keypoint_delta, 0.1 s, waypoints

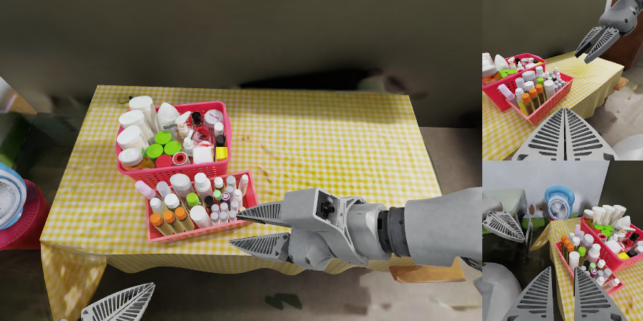R -7 500 134, -74 64 18, 24 0 97, 40. L -171 540 37, 56 53 64, 75 0 -66, 0. Base. Camera 716, -1 88 48, 100 1 0

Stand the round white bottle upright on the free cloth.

R500500500500501497503501505 L500500500499502499499502499 B509503502
